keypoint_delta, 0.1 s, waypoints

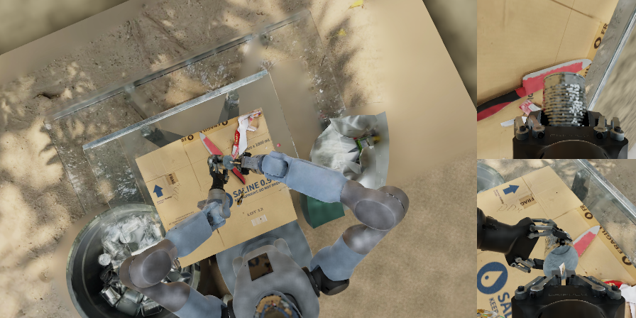R -25 1196 45, -51 86 7, 13 0 99, 8. L -86 1274 55, 3 66 75, -55 -61 56, 70. Camera 1380, 0 100 5, 100 0 0

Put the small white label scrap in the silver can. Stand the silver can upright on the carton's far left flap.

R492514502498500504495500489 L500499500509514488488489511
